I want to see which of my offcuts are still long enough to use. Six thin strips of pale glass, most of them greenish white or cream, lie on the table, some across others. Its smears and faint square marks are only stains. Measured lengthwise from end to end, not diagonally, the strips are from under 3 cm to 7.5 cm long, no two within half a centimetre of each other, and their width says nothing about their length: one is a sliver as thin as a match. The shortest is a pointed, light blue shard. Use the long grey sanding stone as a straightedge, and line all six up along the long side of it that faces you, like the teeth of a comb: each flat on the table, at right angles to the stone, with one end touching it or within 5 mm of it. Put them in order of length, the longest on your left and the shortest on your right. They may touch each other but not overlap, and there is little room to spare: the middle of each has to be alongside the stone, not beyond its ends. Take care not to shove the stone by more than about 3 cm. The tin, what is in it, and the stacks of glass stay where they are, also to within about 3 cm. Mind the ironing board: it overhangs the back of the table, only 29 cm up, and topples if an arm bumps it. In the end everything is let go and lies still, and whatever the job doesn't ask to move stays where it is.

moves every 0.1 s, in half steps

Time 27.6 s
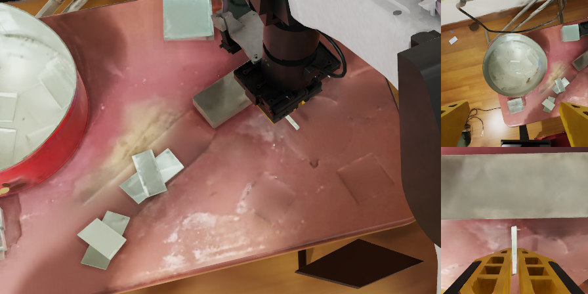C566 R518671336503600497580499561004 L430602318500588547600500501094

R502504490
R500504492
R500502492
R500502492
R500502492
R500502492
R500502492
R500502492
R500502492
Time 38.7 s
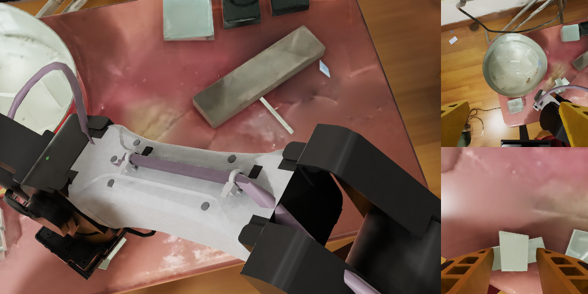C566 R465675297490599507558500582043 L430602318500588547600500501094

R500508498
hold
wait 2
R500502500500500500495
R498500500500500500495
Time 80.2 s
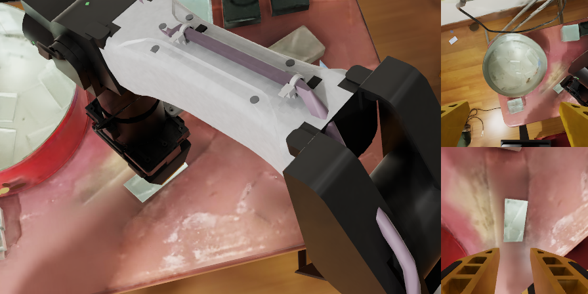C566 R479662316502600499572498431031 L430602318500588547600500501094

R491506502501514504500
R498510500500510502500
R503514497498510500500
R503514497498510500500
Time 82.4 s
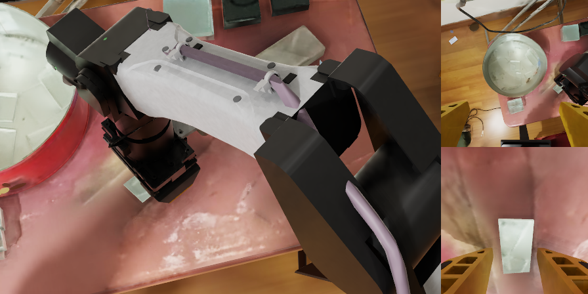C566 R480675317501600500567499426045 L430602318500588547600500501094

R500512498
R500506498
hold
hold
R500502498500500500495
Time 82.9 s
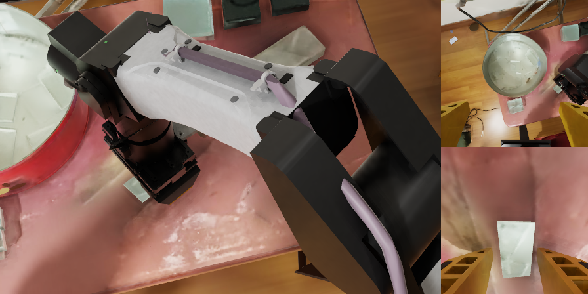C566 R480676317501600500567499426044 L430602318500588547600500501094

R500502498500500500495
R503502497498500500490
R503502497498498498490
R503502497498498498490
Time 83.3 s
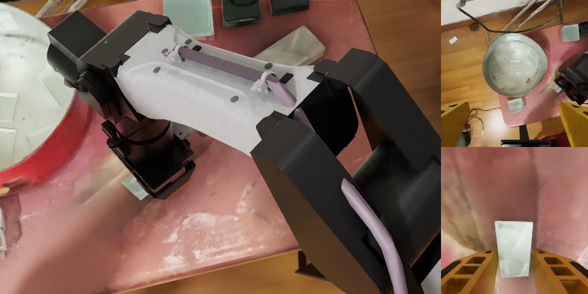C566 R480676317500600500567500426032 L430602318500588547600500501094

R503502497498498498491
R503502497498500500492
R503502497498500500495
R503502497498500498505
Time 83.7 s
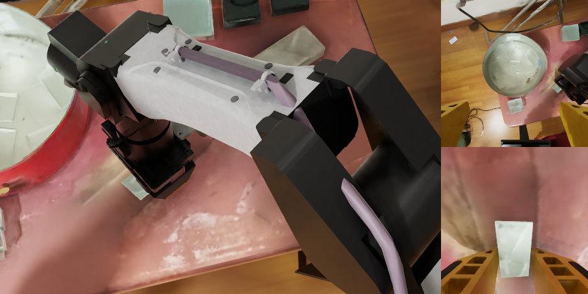C566 R480676317500600500567500426031 L430602318500588547600500501094

R496468501505498505500
R488434510512498513500
R492402509512488513500
R496372509510478510500
R500372518510464510500
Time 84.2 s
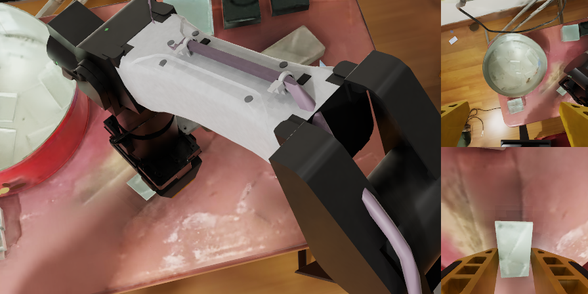C566 R482669315502600498570497429031 L430602318500588547600500501094

R498388528515454515500
R514426521512448513500
R524452513509444508500
R529464508507442506500
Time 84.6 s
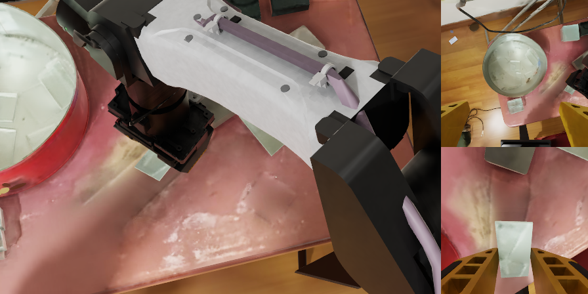C566 R485663318500600500584500446031 L430602318500588547600500501094

R532470505505440505500
R531468507505438505500
R527464510507438508500
R524462511509438508500
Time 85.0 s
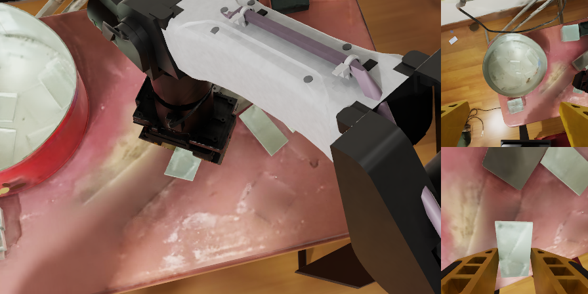C566 R491663319501600497595498470031 L430602318500588547600500501094

R524464511509438508500
R524464513509438508500
R524466513509438508500
R524466513509438508500
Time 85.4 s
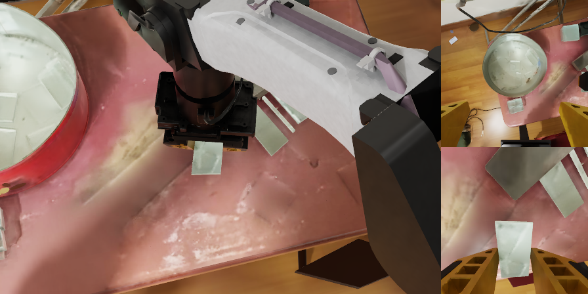C566 R497663321502600497600498496031 L430602318500588547600500501094

R524466511509438508500
R524466513509440508500
R524464513510440508500
R524466513511438506500
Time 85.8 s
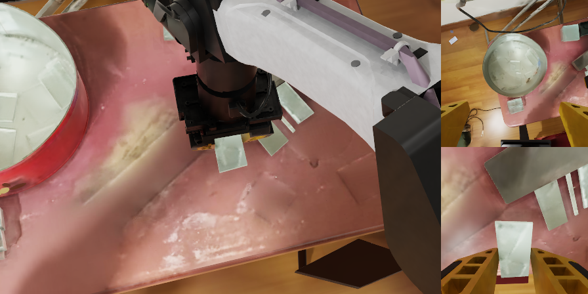C566 R502663322502600496597499523031 L430602318500588547600500501094

R524468513511438506500
R518490512509440506500
R512506509507446504500
R507508504503454503500
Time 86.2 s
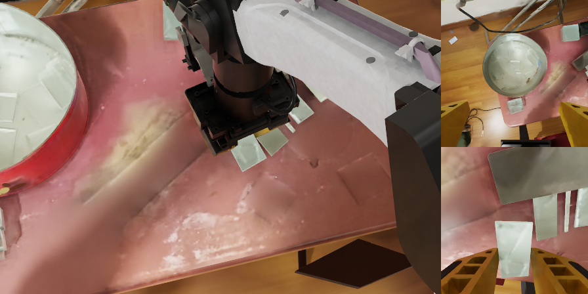C566 R505666323501600497588500547031 L430602318500588547600500501094

R503508503504466501500
R501510504502476500500
R502514500500484500500
R502516500500488498500
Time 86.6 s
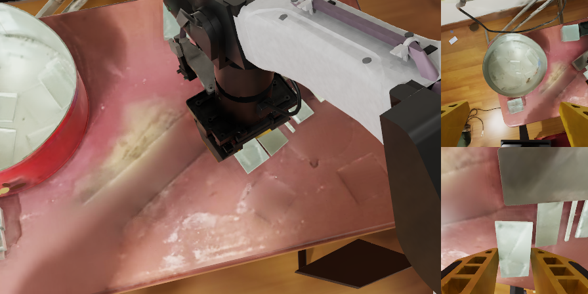C566 R505668323501600497583501556031 L430602318500588547600500501094

R502518498498490498500
R502516500498490498500
R502514502500490498500
R502514502500490500500
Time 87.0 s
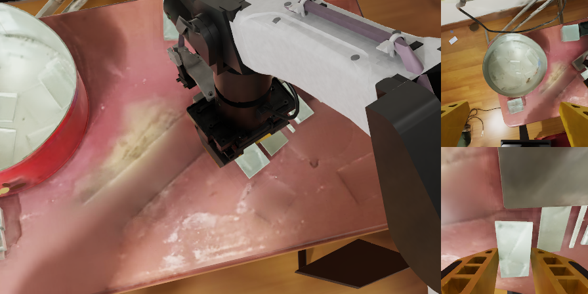C566 R506671323502600496581501558031 L430602318500588547600500501094

R502508500500492500500
hold
hold
hold
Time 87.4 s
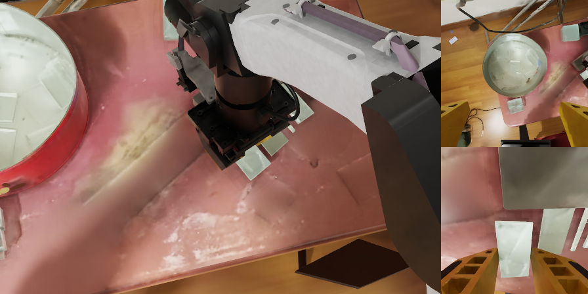C566 R506672323503600495580501560031 L430602318500588547600500501094

hold
hold
hold
hold
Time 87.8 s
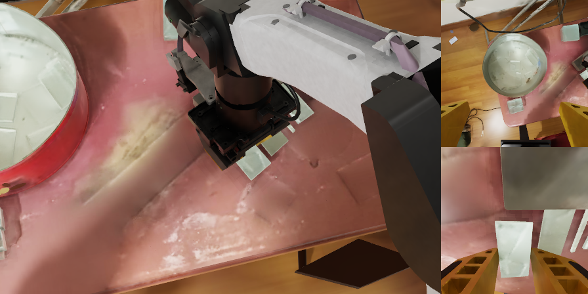C566 R506672323502600495579501561031 L430602318500588547600500501094

hold
hold
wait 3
R497504505504502501500
R494508509506504501500
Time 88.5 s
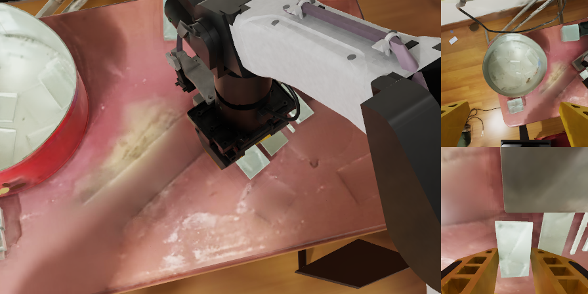C566 R505673324502600496579501561031 L430602318500588547600500501094

R494510509504504501500
R494512507502504500500
R497512505
R500518500
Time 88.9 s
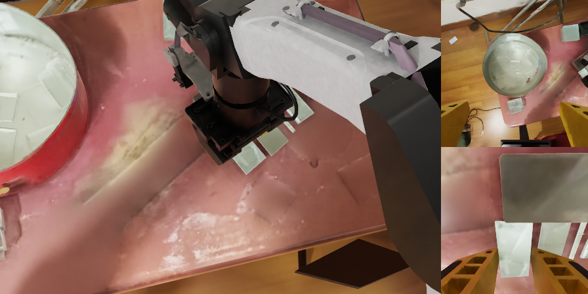C566 R504673325500600499579500561031 L430602318500588547600500501094

R500524498498502498500
R503522497
R503516497
R501512496
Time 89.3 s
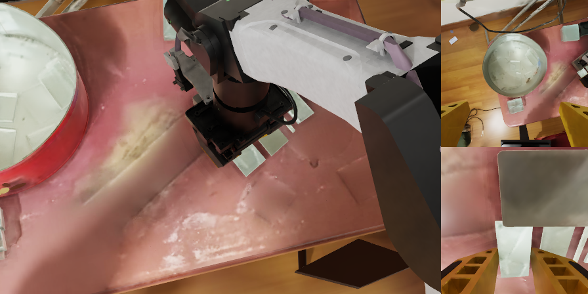C566 R504675325500600499579500561031 L430602318500588547600500501094

R500510498
R500510498
R500510498
R500510498
R500510498
R500508498
hold
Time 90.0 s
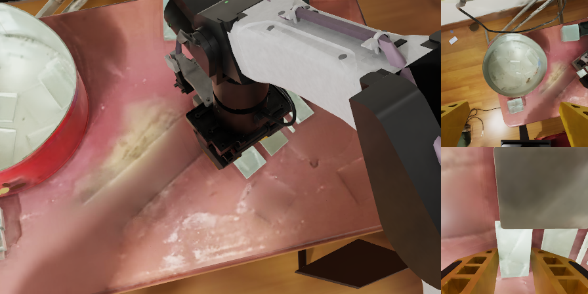C566 R505676325501600498579500561031 L430602318500588547600500501094

hold
hold
R498500500500500500514
R498500500500500500506
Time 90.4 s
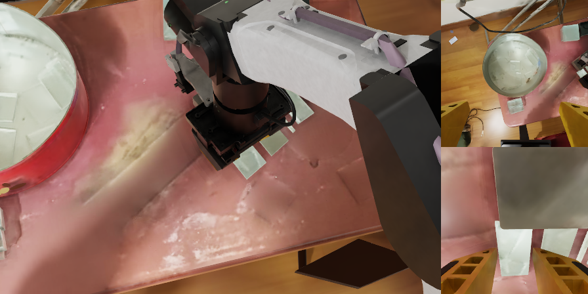C566 R505676325501600498580500560038 L430602318500588547600500501094

R492466507509500506500
R488432516518500512500
R495402513514500509500
R504376511511500506500
